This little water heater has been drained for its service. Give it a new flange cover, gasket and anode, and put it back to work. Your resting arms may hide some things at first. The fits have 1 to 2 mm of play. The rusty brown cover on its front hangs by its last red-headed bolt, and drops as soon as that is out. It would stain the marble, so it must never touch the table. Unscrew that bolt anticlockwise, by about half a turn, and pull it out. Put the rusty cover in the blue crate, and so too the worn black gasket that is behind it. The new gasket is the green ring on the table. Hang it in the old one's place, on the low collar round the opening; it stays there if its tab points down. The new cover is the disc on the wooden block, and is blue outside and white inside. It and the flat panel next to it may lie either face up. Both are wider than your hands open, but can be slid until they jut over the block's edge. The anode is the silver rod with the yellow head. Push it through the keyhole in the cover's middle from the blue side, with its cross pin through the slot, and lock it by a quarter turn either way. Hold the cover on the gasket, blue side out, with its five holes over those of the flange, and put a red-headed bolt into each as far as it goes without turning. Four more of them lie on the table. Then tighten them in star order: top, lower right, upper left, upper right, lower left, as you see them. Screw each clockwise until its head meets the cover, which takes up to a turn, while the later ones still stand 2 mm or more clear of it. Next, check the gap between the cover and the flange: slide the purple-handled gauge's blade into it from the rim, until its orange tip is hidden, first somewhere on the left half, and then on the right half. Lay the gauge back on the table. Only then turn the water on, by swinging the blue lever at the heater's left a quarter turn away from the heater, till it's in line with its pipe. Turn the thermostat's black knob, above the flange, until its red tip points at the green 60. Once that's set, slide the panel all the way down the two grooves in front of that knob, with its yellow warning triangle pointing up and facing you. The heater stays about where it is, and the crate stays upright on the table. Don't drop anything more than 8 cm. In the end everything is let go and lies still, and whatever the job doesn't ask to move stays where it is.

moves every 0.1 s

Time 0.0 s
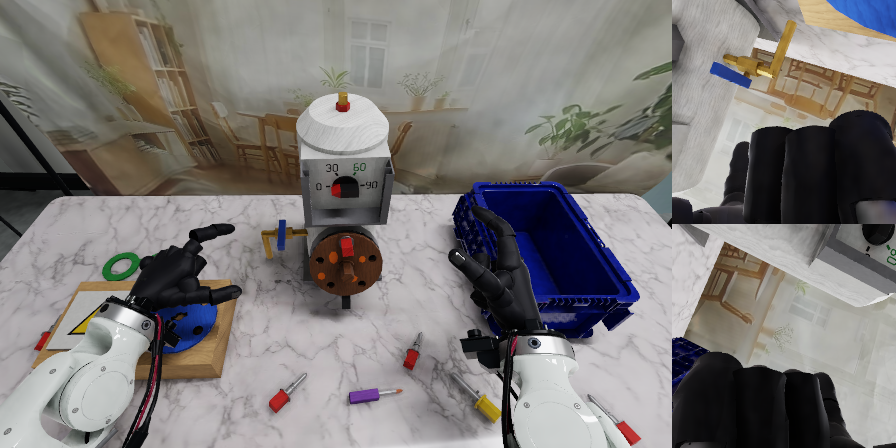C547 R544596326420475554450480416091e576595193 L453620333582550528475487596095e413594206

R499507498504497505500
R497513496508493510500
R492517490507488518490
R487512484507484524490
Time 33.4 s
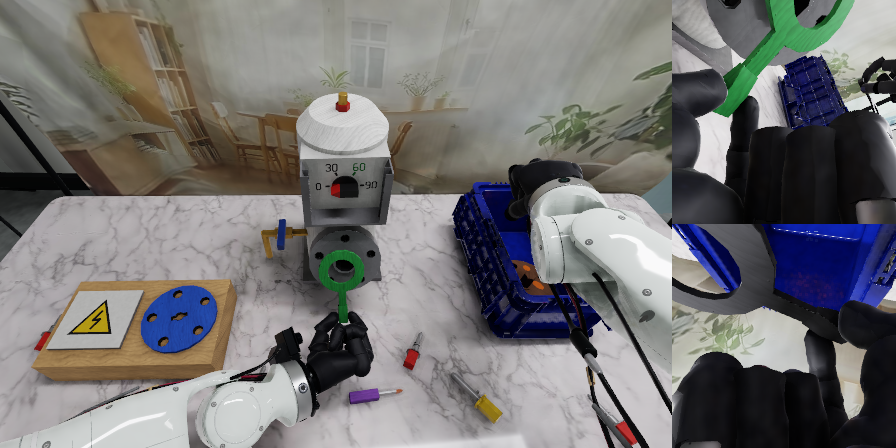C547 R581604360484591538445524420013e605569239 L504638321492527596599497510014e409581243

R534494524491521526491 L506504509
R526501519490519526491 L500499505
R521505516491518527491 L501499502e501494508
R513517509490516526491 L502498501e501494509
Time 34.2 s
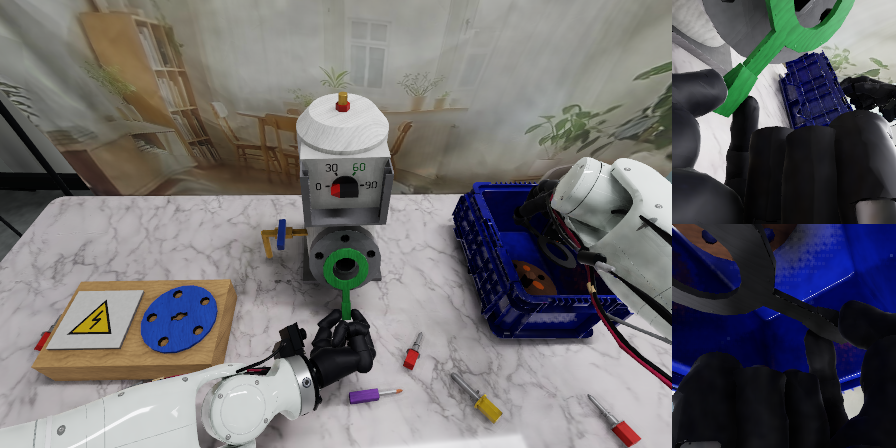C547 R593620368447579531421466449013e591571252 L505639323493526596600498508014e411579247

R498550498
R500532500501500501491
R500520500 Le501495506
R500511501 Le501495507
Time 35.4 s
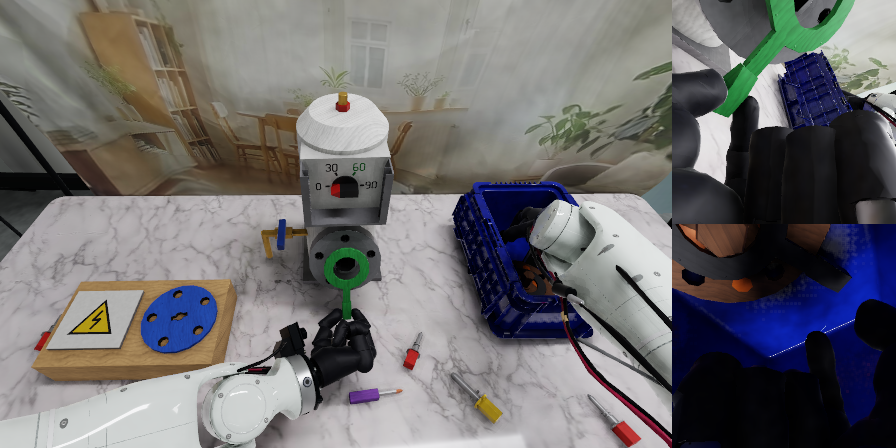C547 R593638368446579531421467448026e585574254 L506639323493526596600498507014e411578248

R499478502
R499467503502499500500
R499462502 Le501496505
R499461502 Le501496505
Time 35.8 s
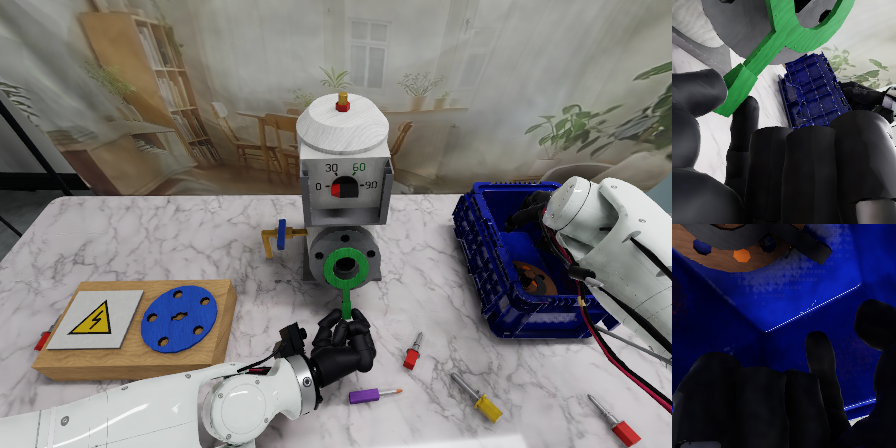C547 R593626368446578531422467448026e589572252 L506639323493526596600498508014e411577249

R498461502
R498462500
R499463498
R488464479507492502500
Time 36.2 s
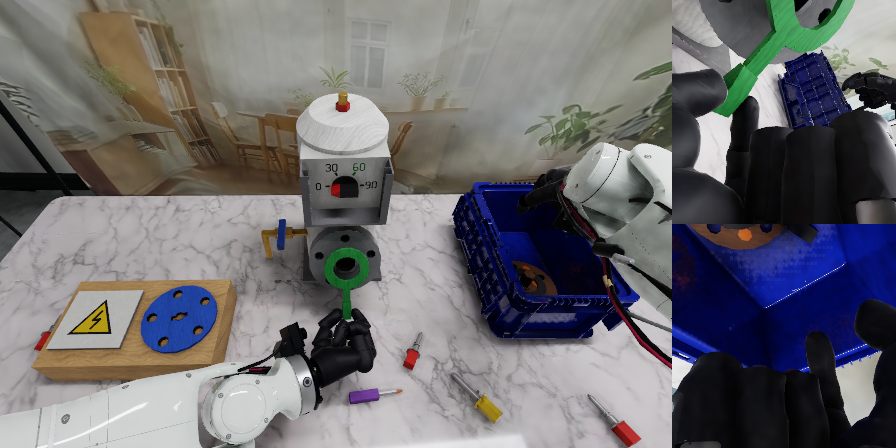C547 R593611366445577532423467445026e595570248 L506639323493526596600498507014e411577250

R476465463514484504500
R471482446512484502500
R469493439510487501500
R469504437507490500506
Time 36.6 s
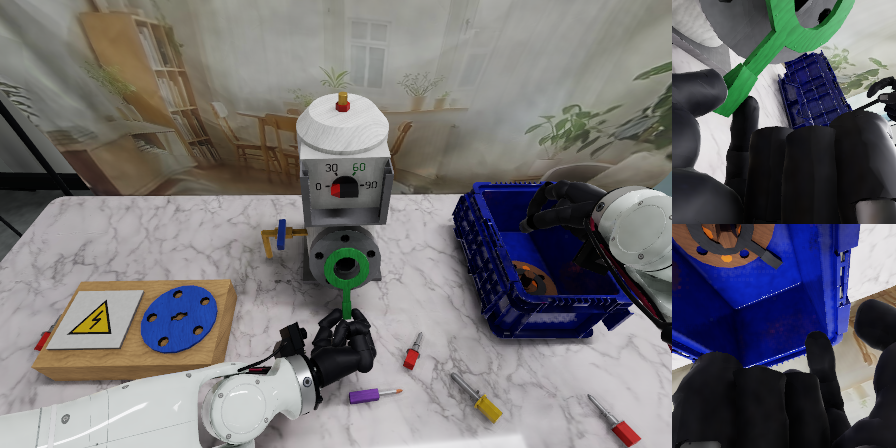C547 R582604346437570532436477427027e607573224 L506639323493526596600498507014e411577250

R472510437505493499506
R474516437504496499500
R476519437503497499500
R477525439502499498500
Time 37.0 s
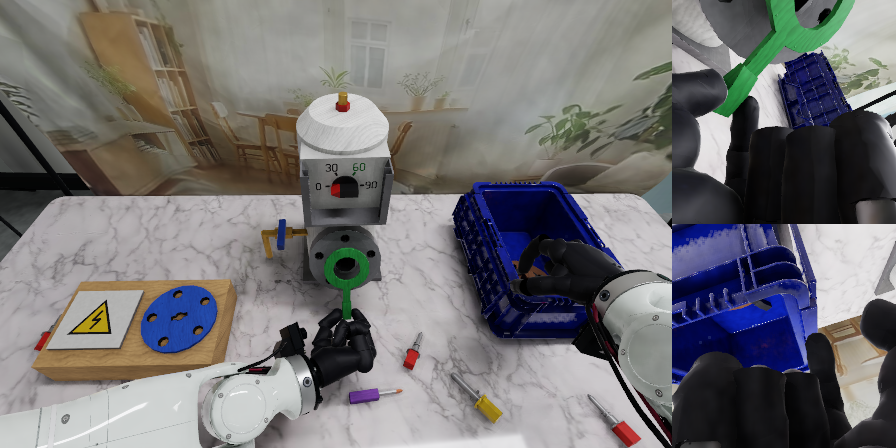C547 R572610321437570534440484422031e609573201 L506639323493526596600498507014e411577250

R479528440501501497500
R480535442500503498500
R482538445501505497500
R484545450500507496500
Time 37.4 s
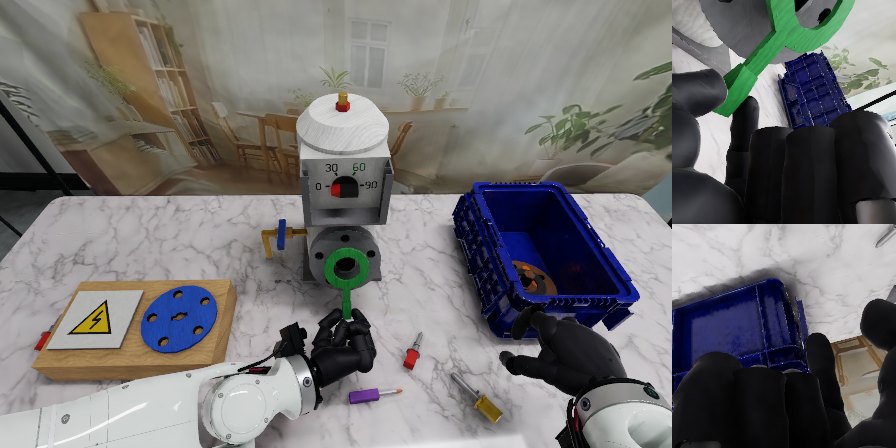C547 R567622302442572539435490424031e605572184 L506639323493526596600498507014e411577250

R485550455500509496500
R490553469502511496500e456523475
R493554480503512495500e449529483
R498532493502507497500
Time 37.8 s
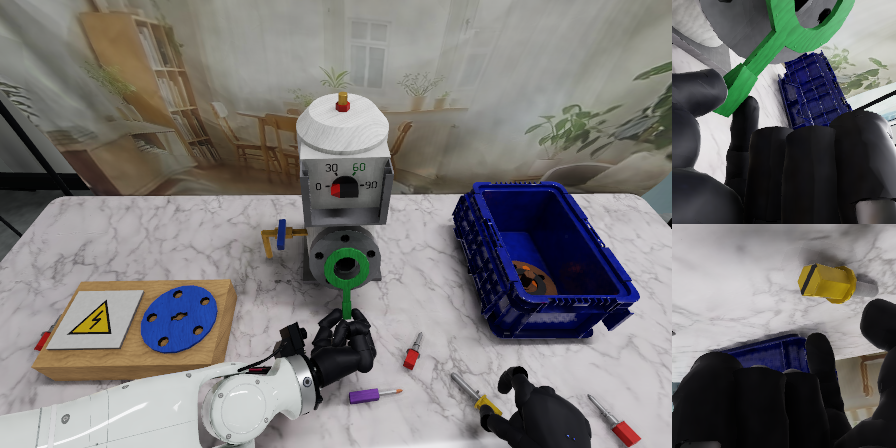C547 R563642289455573551424499435031e588580173 L506639323493526596600498507014e411577250

R501511501501501499500
R503498505
R502499502
R501499502
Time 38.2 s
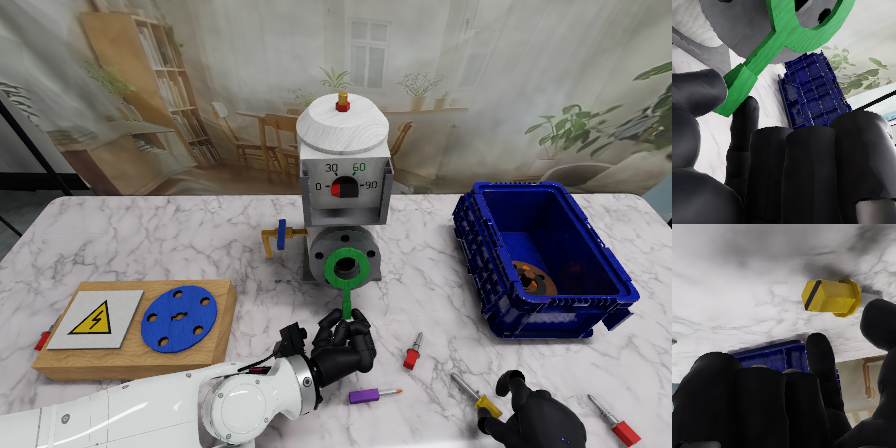C547 R563644289456574552424500436031e586582173 L506639323493526596600498507014e411577250

R501499502
R501499502
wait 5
L499501503500499499491
L499502506
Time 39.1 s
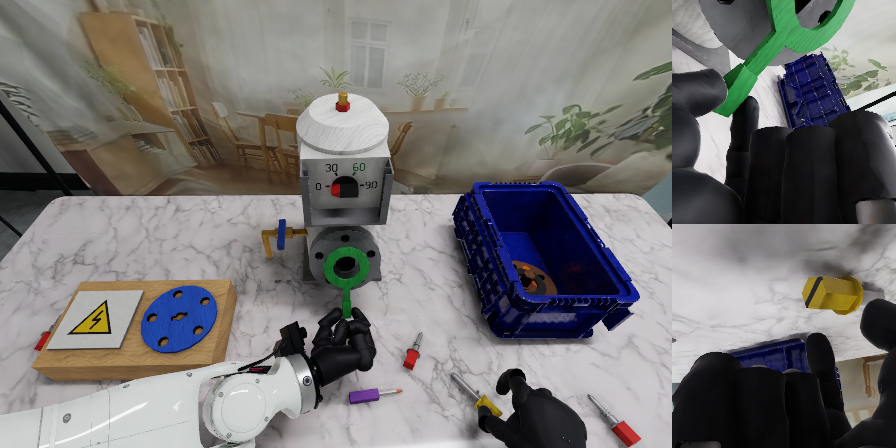C547 R564644289456573552424500436031e587582173 L506639324493525596600497508014e411577250

L498503507
L499503504
L499502505500500499491
L500501506
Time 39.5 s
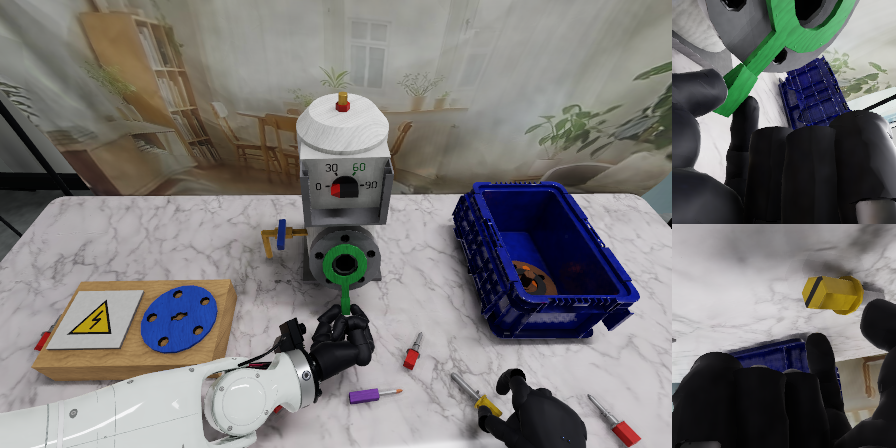C547 R564644289456573552424500436031e587582173 L505640326493526596600496508014e412578250

L499501505
L500501504
L500501504
L500501503
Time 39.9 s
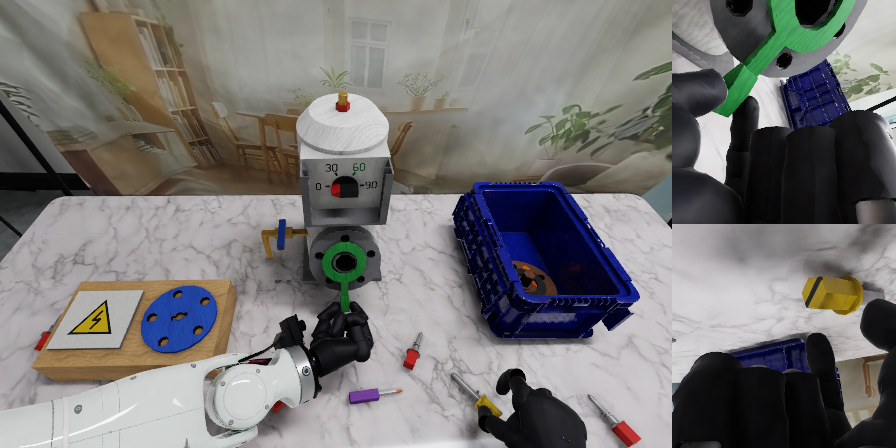C547 R564644289456573552424500436031e587582173 L505640327493526596600496508014e413578251

L500501503500500499491
L500503501
L500505500
L499506498
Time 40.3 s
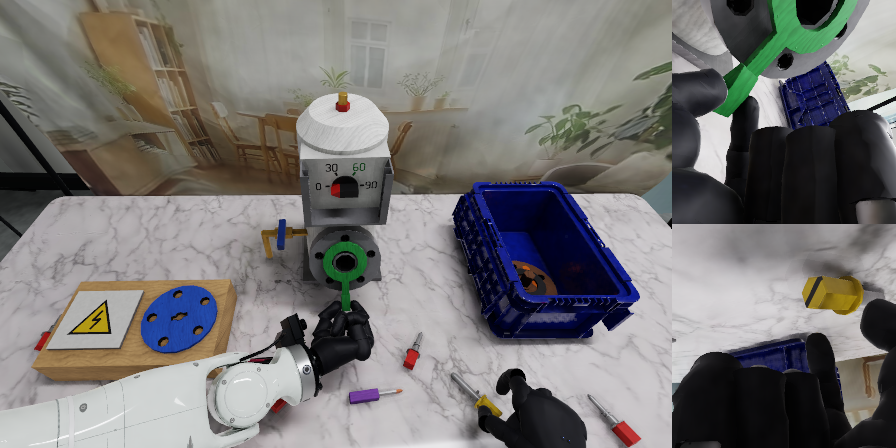C547 R564644289456573552424500436031e587582173 L505641328494525597600495508014e414578251

L499506498
L499506498
L499506497
L499505497
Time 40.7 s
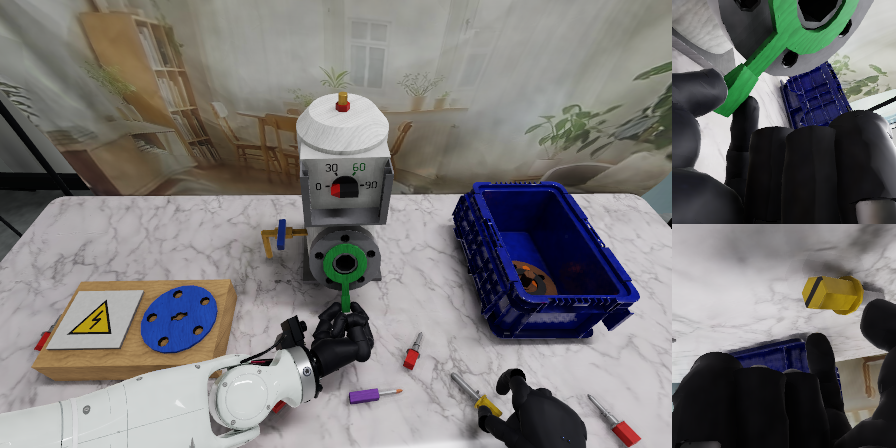C547 R564644289456573552424500436031e587582173 L505642328493525597600495508014e415579251

L499506497
L499506497
L499505497
L499505496
L499505496
L499505496
L499505496
L499505496
L500500500500500500491
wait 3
R500511498499504500500 L499503503503500500491
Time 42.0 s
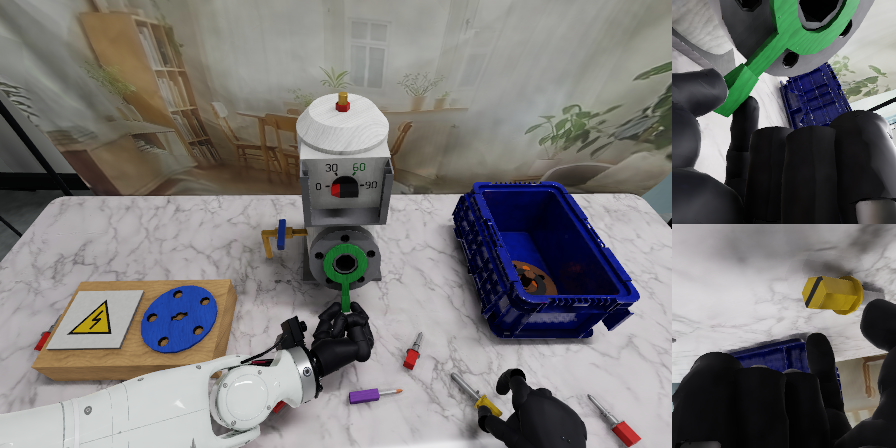C547 R564644289456573552424500436031e587582173 L505642328493525597599494509014e415579251

R499523497499508500500 L499505506507500501491
R498520497500505500500 L500504504504500501518
R500510499 L500501500500500500518
R501503500500500500467 L500500498500500500510
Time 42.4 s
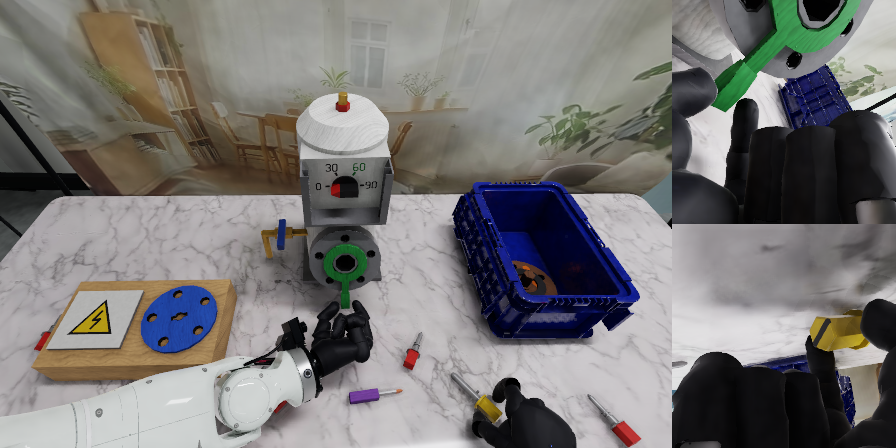C547 R564651288460574554420500441024e581585174 L505643329493519598600495508023e417580251

R500500501500500500467e493501497 L501499498
R499498501500500500487e492501496 L502496489499500499500
R500498500501500500487 L503493480e490494500
R499487500501500500487 L502490476495494493500e489499495
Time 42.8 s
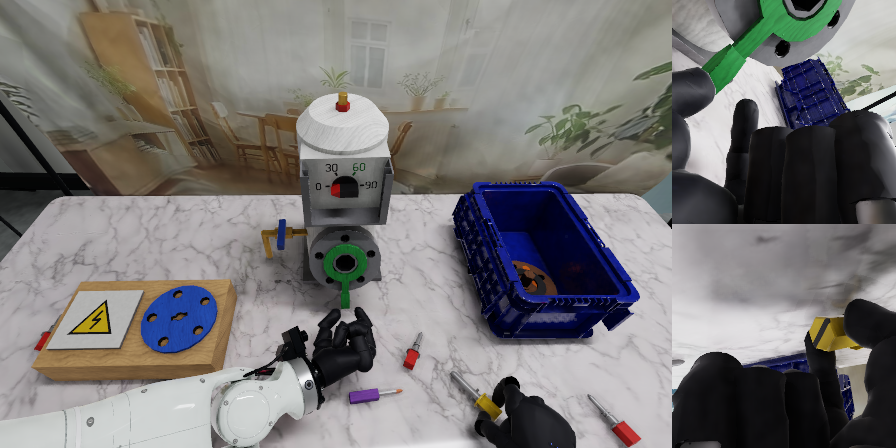C547 R564650289459573554420500440017e580585173 L506641324491521597599492511024e415580249

R498477500 L501488477490487488500
R493469501501499501490 L496487481486481483500
R489468501 L490487486485477481500
R488471499e494497492 L482485493485476481500
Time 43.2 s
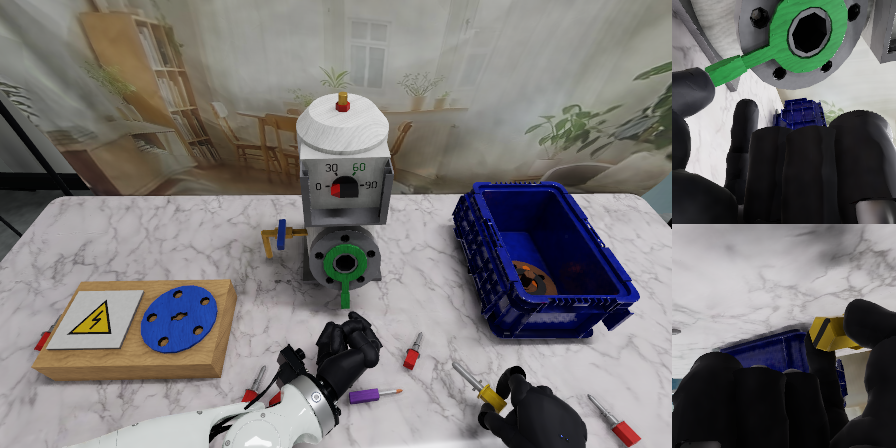C547 R561639289459573554420500440017e582583171 L503636318472544585587475542024e412582243

R488473498500501499490e489499491 L478485496485477481500
R494485498 L471483501486477480500
R497494500 L468482503487477479500
L462482507487477479500
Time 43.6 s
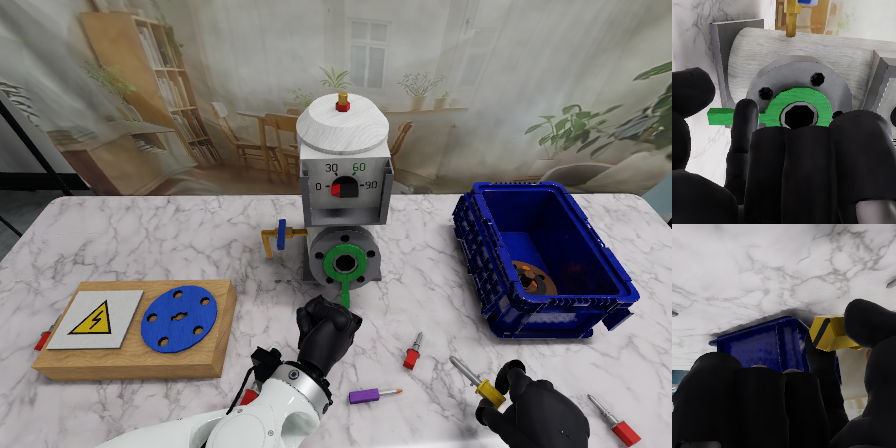C547 R559633289460573555420500440017e579583169 L490631318463570561558466574024e408584237

Re483501492 L460481509487477479500
Re480502491 L455481512488477479500
R501500499 L454481514489477479500e486497486
L450483516489477479505e486496486
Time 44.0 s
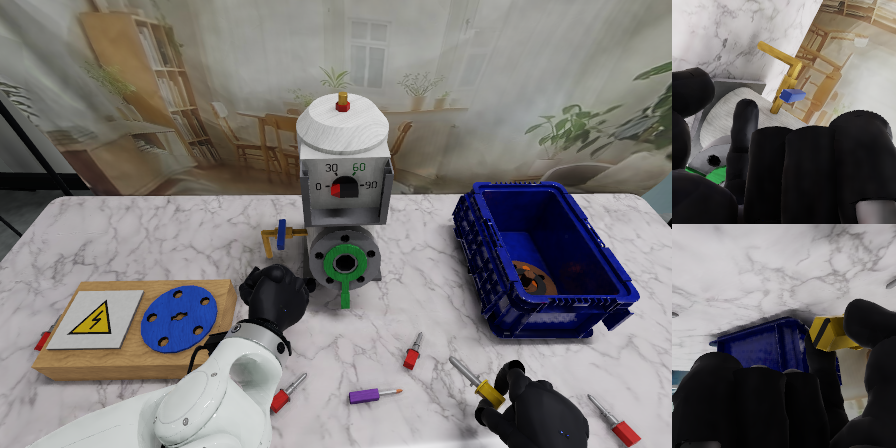C547 R559634289460574555420500441017e575584167 L473625322473590534519471594025e402582232

L450484516489477477505
Re486501494 L448486518489478477500
Re484501494 L448487519490479477500
R502501499 L449490519490479476500
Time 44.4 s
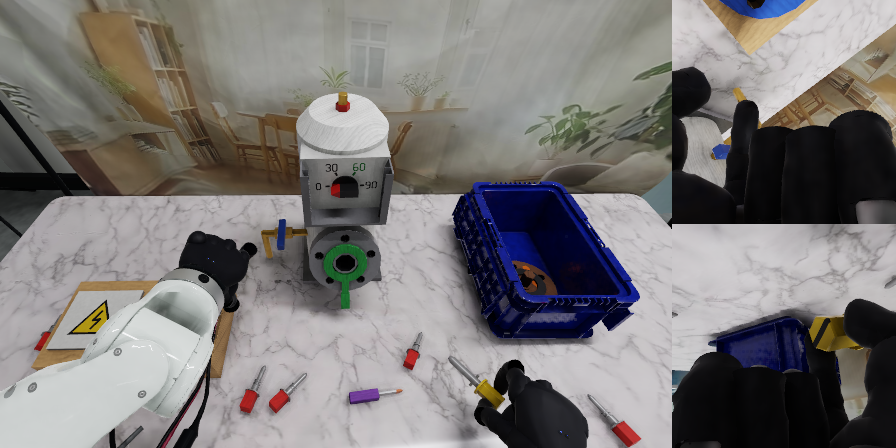C547 R558633289460573555420500441017e571584166 L453621328501599511482489598028e396579228

L451494518490479476500
L453498518490479475500
Re491500497 L457502516490480474500
Re489500496 L464509513490482473500
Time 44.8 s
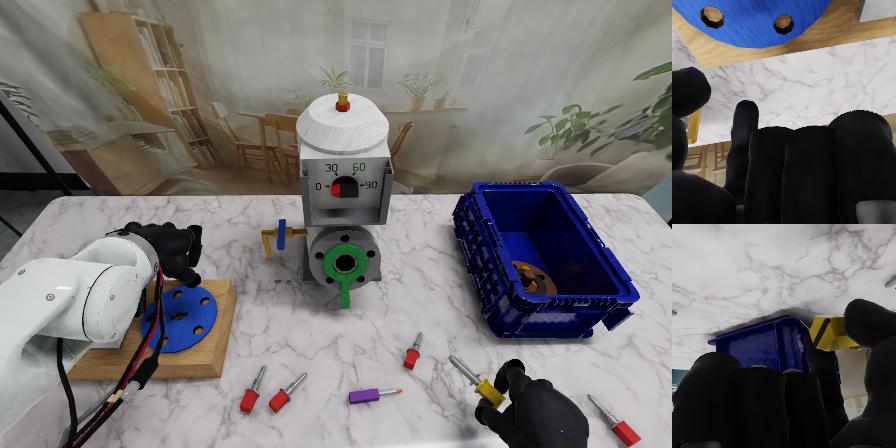C547 R558633289460573555420501440017e570584165 L437622334538593500457518588028e395579225

L472514510491483472500
L483520505491486474500
L492524502492489476500
L498518501496494487500
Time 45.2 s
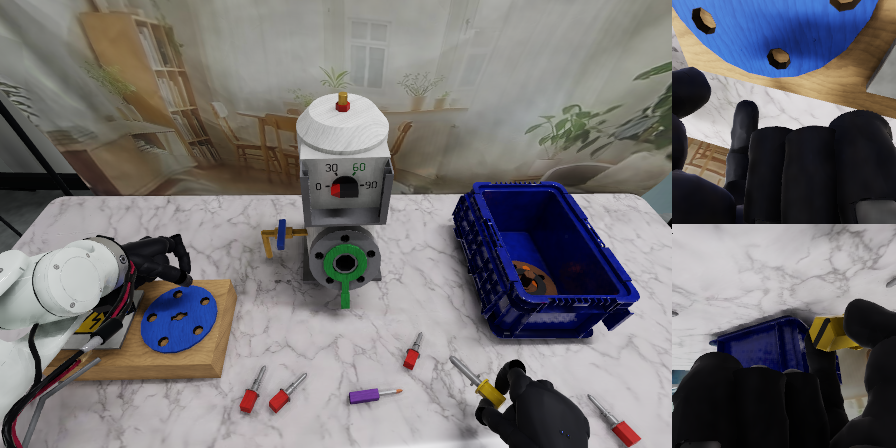C547 R559633289460573555419500441017e568584165 L432630335568574499453544577028e399583223

L500510501500499497500
Re494500498 L502502501
Re494500498
hold
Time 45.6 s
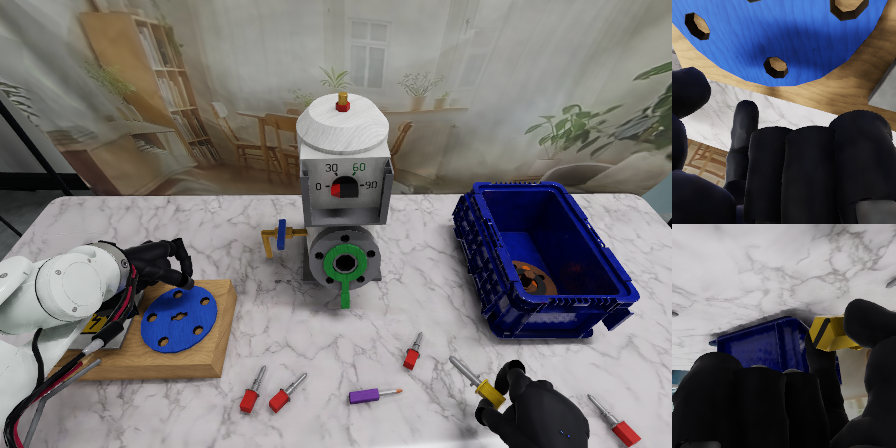C547 R559633289460573555420500441017e567584165 L433631335569573499454544577028e400584223

hold
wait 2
L501507498
L501514496
L501516495
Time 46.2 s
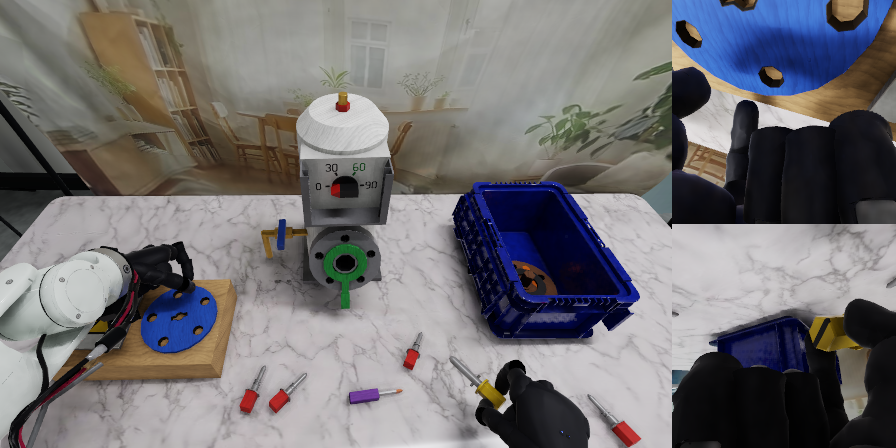C547 R559633289460573555419500441017e567584165 L433634335569573500454544577028e401585222

L501513497
L501506492
L501502485
L501503475
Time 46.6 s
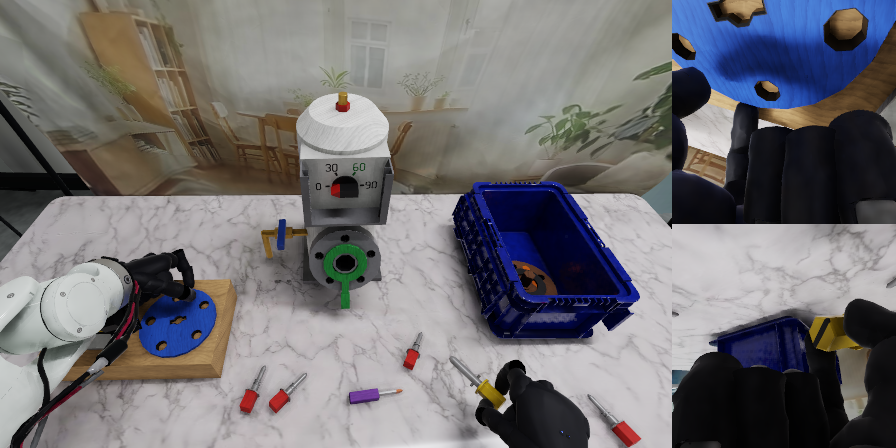C547 R559633289460573555419500441017e567584165 L433636331569573500454543578028e400585218

L500503470
L500503469
L500503469
L501502476
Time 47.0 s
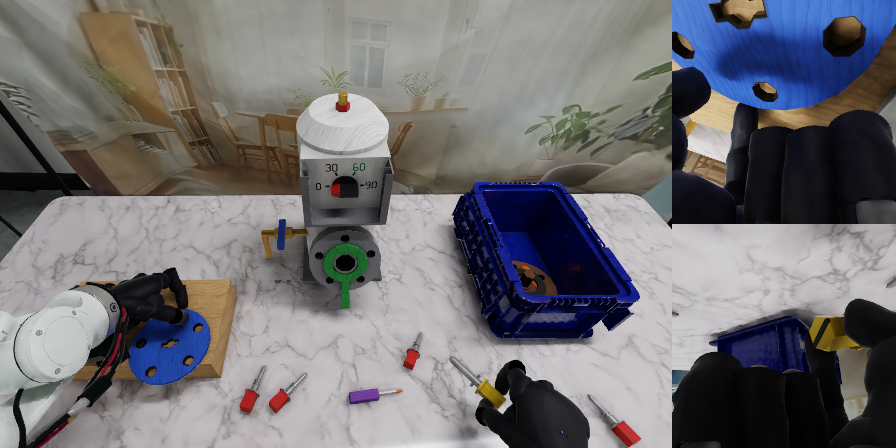C547 R559633289460573555419500441017e567584165 L433636321569573500454543578028e398584209

L500501484
L499494490
L498488493498499500500
L496485481511501497500
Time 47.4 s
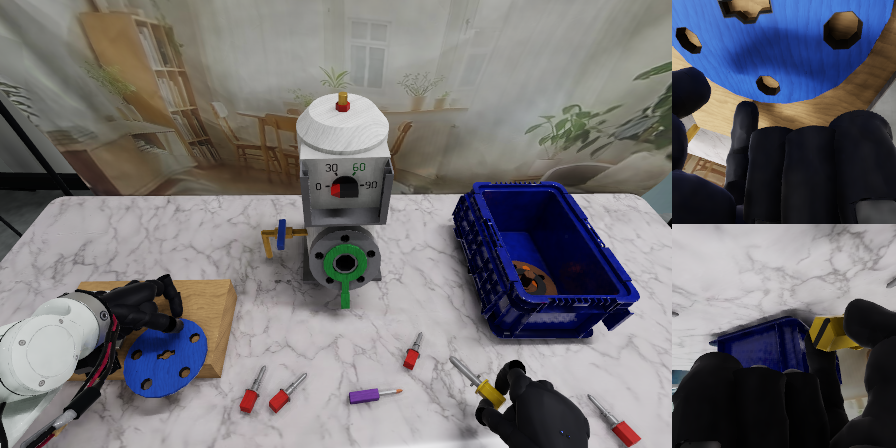C547 R559633289460573555419500441017e567584165 L433634317569573499454545576028e396583206

L495485467525503494500
L493495455525503486500
L494497456522504479500
L493500461516502474500
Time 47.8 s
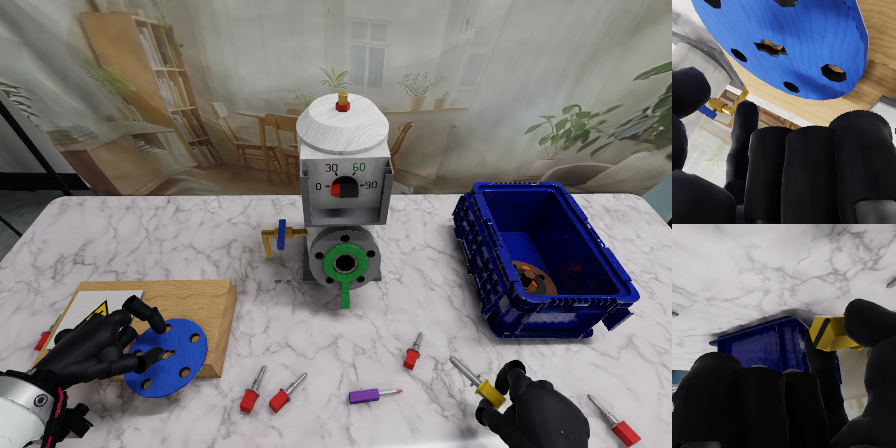C547 R559633289460573555419500441017e567584165 L433626302586548520468519593029e400579180

L496502465511501469500
L498503471506498466500
L500505474501497466500
L502506477498495466500
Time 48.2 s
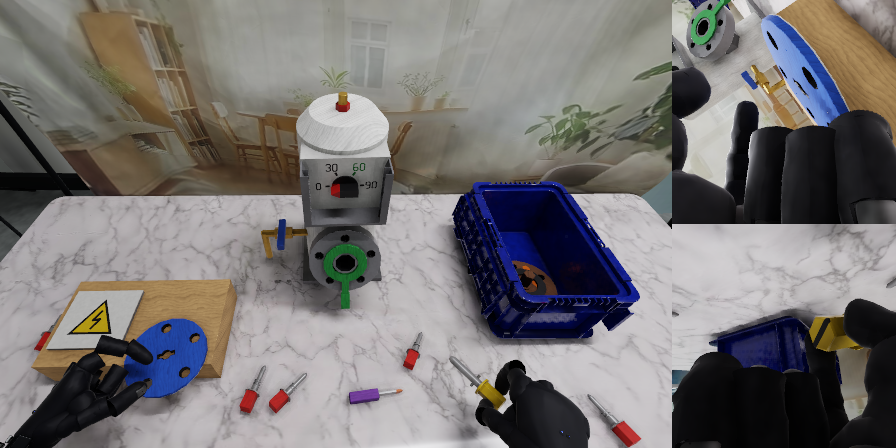C547 R559633289460573555419500441017e567584165 L432625290597498526476524594029e406581174

L503507479495494466500
L504507480492493467500
L504506482490491468500
L504506485488490470500
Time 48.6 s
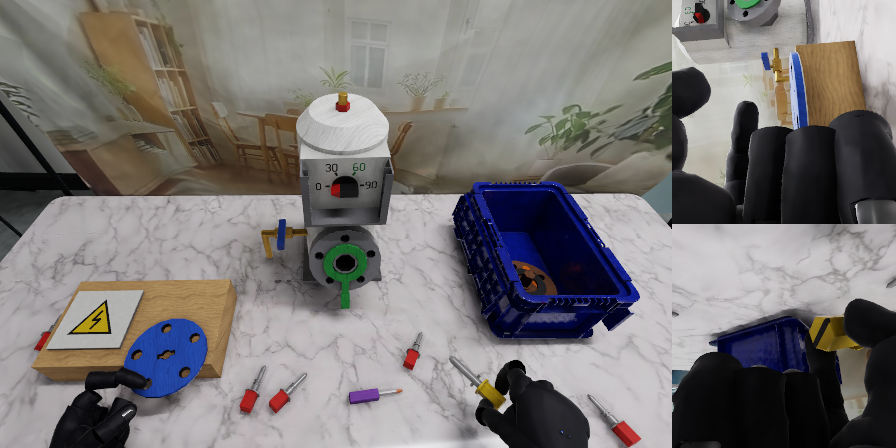C547 R559633289460573555419500441017e567584165 L432626284583460538480542588029e411581171

L504505487486489470500
L503504490485488472500
L504504491483488473500
L503502495481487475500
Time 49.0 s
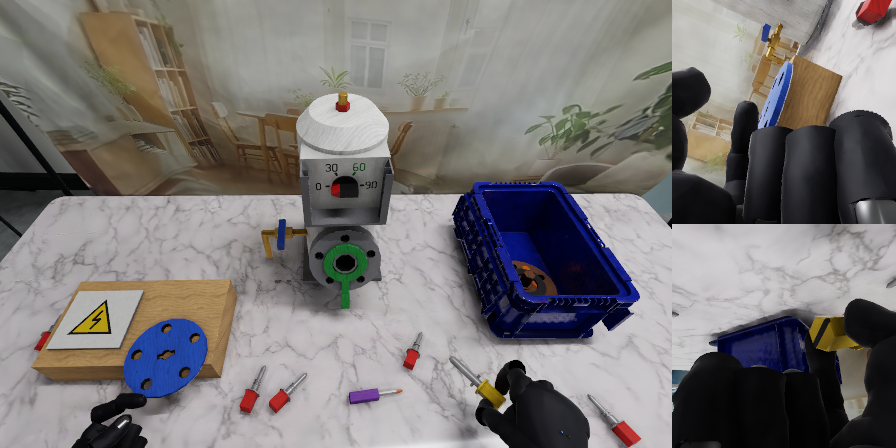C547 R559633289460573555419500441017e567584165 L431629280552442563489568572029e417578163

L503502498479486477500
L503501504478486480500e508490486
L503501507477486482500e508495492
L505502513475487485500
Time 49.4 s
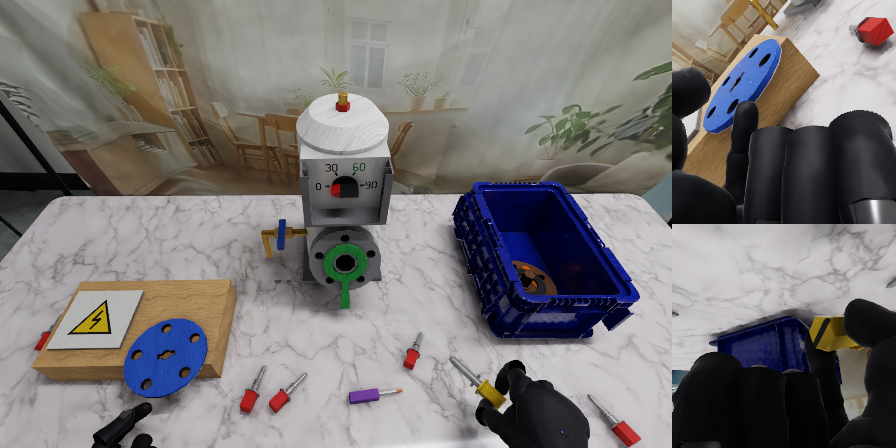C547 R559633289460573555419500441017e567584165 L431634281516464592502593536029e422576158

L505503517473487488500
L505502522475487495500
L506502524477488500500
L505503518483491502500
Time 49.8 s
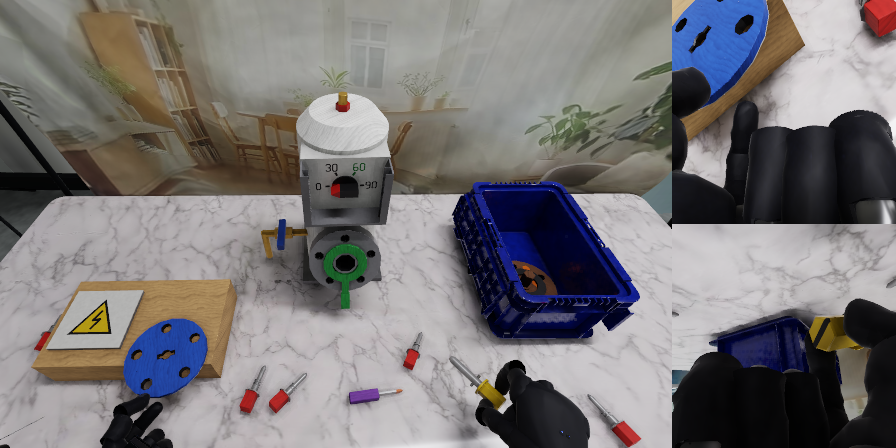C547 R559633289460573555419500441017e567584165 L432639286495502600503600498029e431586165

L502502512490494504500
L501503505495498502500
L503500504
L501499502e505501501
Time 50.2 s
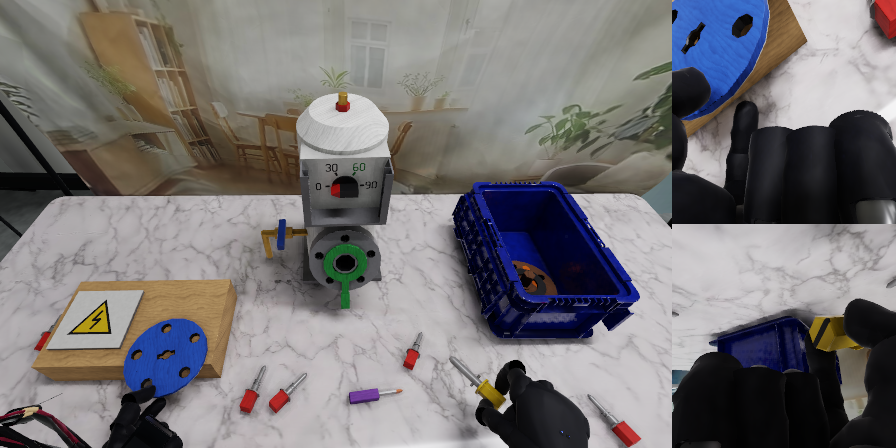C547 R559633289460573555419500441017e567584165 L432640288492509599501600491029e434590171

L500499501e505501500
L500498502
L500498501
hold
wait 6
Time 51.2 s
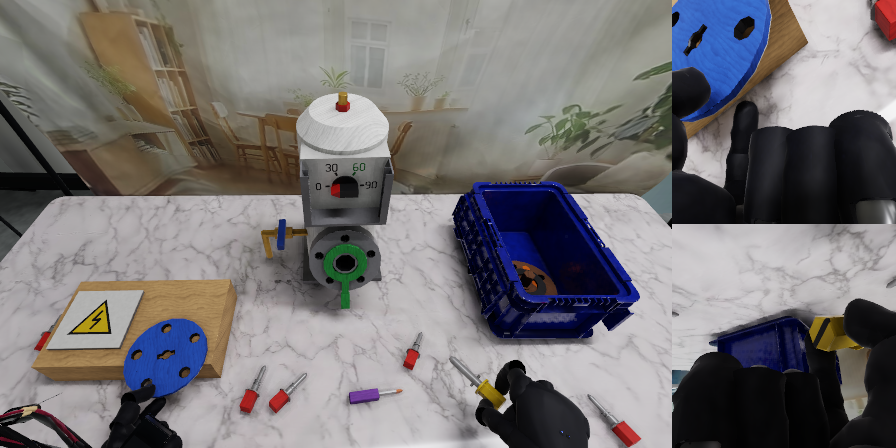C547 R559633289460573555419500441017e567584165 L432639288492509599501600491029e435590171

L494499506500503501500
L488497510501506501500
L490497516501504501500
L497500518
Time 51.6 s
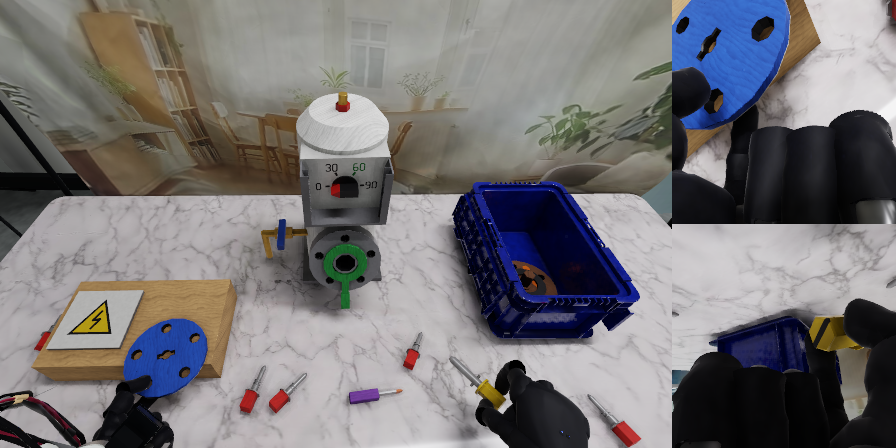C547 R559633289460573555419500441017e567584165 L429639292497509600500600491029e432591173

L501500517
L502500513
L501500506500500499470
L501500501500500499470
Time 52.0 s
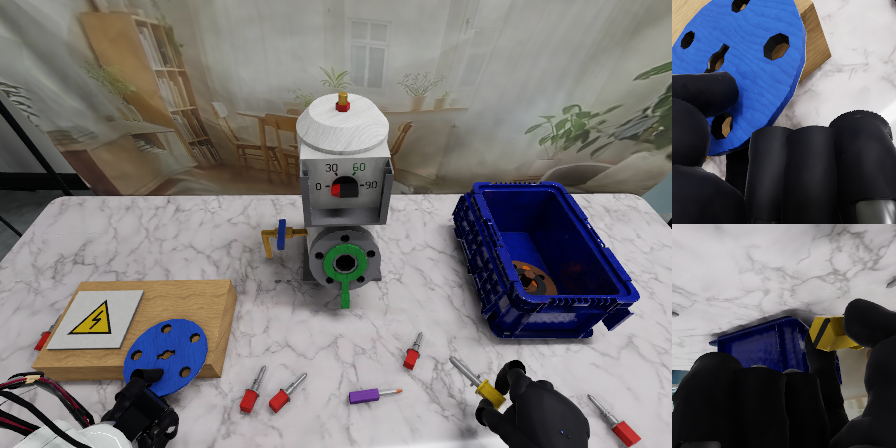C547 R559633289460573555419500441017e567584165 L430639296498508600500600492004e432593177

L500500500
L500499500e506501499
L501489497e508499495
L501480494501500499500
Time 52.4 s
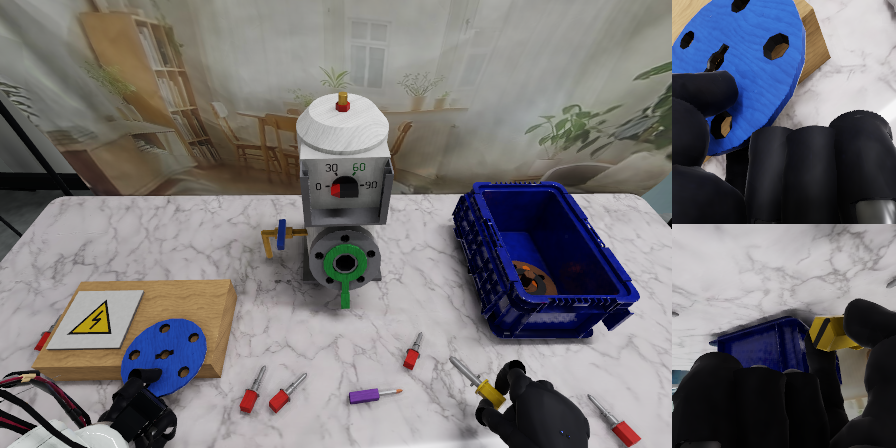C547 R559633289460573555419500441017e567584165 L430636295498509600500600491005e434593177

L500475491
L499475489499500500500
L500485494
L501494500e507500499
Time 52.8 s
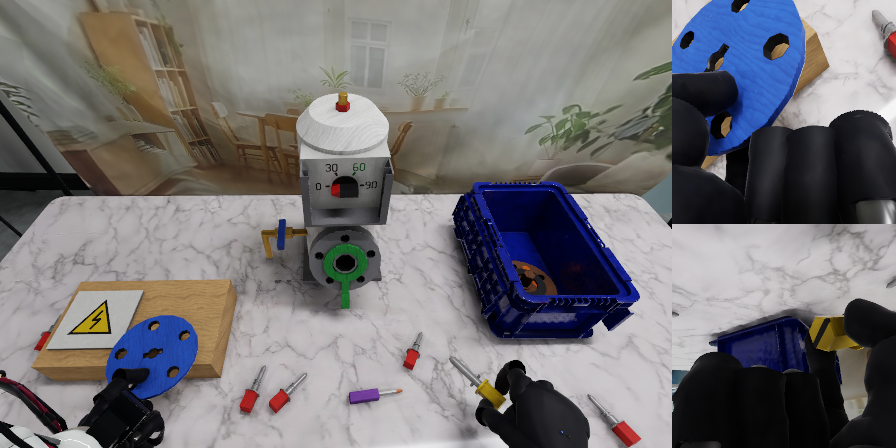C547 R559633289460573555419500441017e567584165 L430628292498509600500600491005e435592174

Le507500499
hold
hold
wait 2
R499500493505498504490 L508496507507503504500
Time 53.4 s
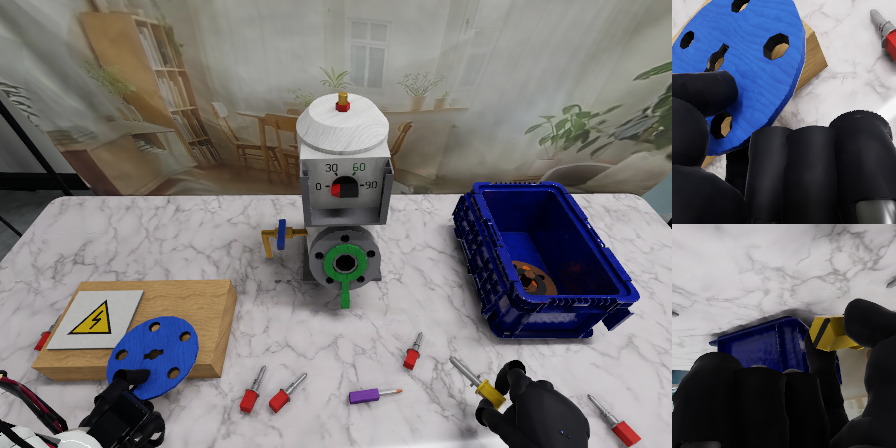C547 R558633289458572556420500440017e567583164 L430628293498506600499600494005e436592174

R499500486511496507490 L517493512513507507500
R494497481516492513490 L527492515517511511500
R487490482520487519490 L529486521523513515500
R483485483517483522490 L532485522524514515500
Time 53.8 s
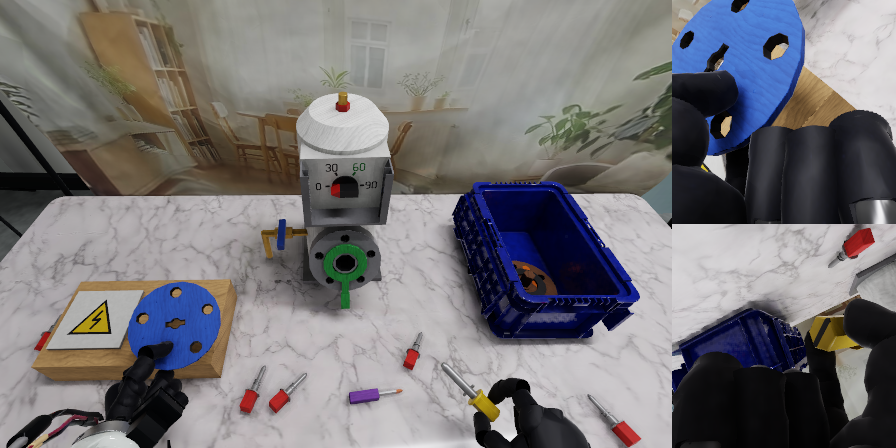C547 R554629284439547563428500430017e567577157 L438621301511481597484596521005e430590172

R478483485514481523490 L531486520524514517500
R475480488510479524490 L531484520524514518500
R473482489505478525490 L531484519523514519500
R472482491501478525490 L531483517522514520500
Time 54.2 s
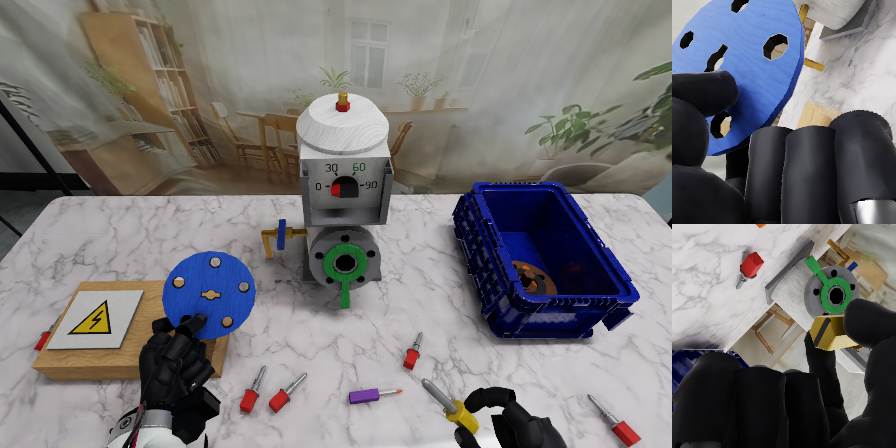C547 R541620277409505541459487410017e579574160 L451611310542452577466571562005e423592180

R470482493499477526490 L531483516521514521500
R470483495496478526490 L532483514519515523500
R471485496493478526490 L532483513518515524500
R472486498491479526490 L531482511518515524500
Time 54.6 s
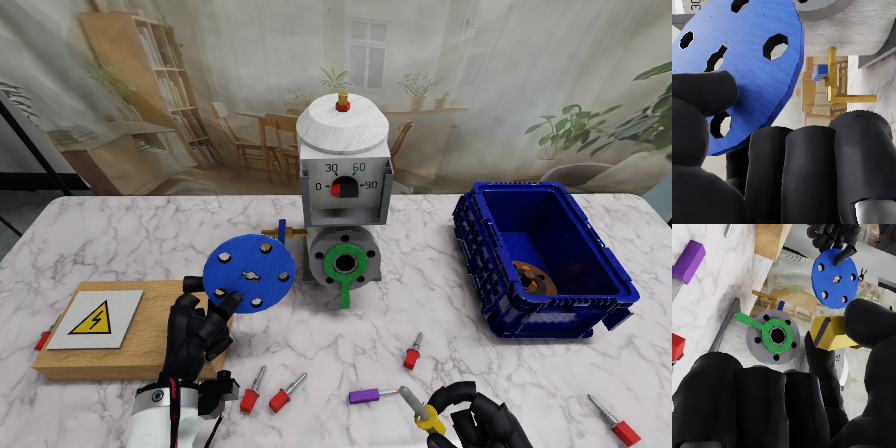C547 R529613275406468512498469405017e589577169 L465603315573454551464537586005e417594191

R473488500489480525490 L531482509517514525500
R474488501488482526490 L531482507515514526500e488499525
R476488503487483526490 L532482506514514527500
R478490504486484527490 L531482505513513528500
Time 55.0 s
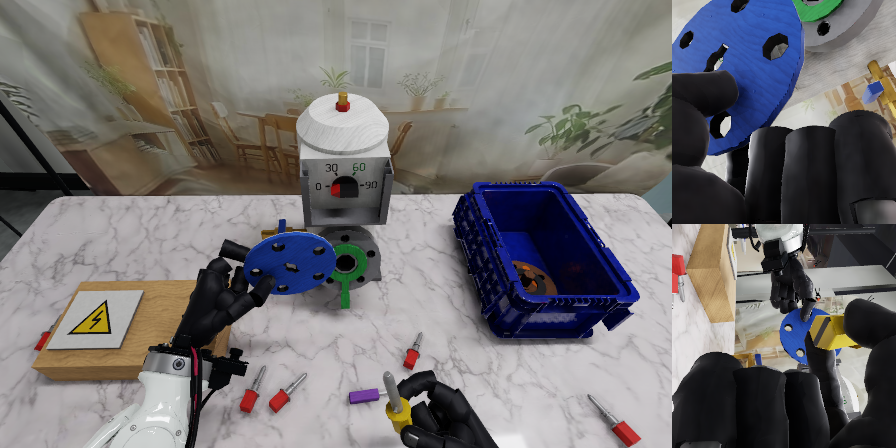C547 R520607275425434500537459416017e593582181 L479596318595480525475504597005e412593202

R479491506485485527490 L531482503513512528500
R479493507483486527490 L531481501512512529500
R481492508483487527490 L532482499511511529500
R483493508482489527490 L531481498511510530500
